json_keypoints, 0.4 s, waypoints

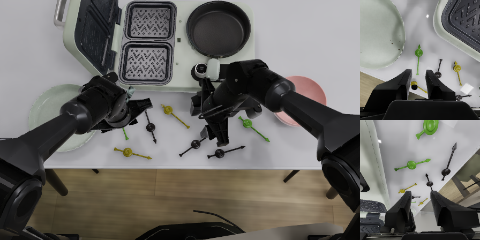R 282 -21 65, -9 36 -93, -96 -27 -2, 42. L 287 168 57, 14 5 -99, 37 -93 0, 27. Camera 2 -4 857, 34 4 -94, 0 -100 -4
{"right": {"points": [292.4, -64.5, 176.4, 312.1, -12.6, 65.5, 252.0, -29.1, 64.6]}, "left": {"points": [270.7, 162.0, 175.8, 295.9, 146.1, 57.1, 278.3, 190.2, 57.0]}}

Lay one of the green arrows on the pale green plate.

{"right": {"points": [283.6, -67.3, 196.3, 299.0, -13.0, 86.0, 240.0, -31.1, 86.1]}, "left": {"points": [270.8, 162.4, 175.7, 295.8, 147.2, 57.0, 278.7, 190.3, 57.0]}}
